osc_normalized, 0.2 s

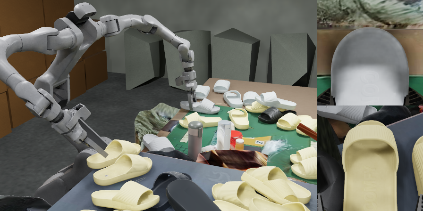R 307 -445 178, 32 55 -77, 87 -50 0, 119. L 439 599 28, 17 0 -99, 0 100 0, 91. Camera 1026 -1664 879, -32 88 -34, 94 34 0

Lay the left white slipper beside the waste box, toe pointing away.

[0.000, 0.000, 0.000, 0.000, 0.000, 0.000, -0.98, 0.003, -0.005, -0.012, 0.000, 0.000, 0.000, -0.40]
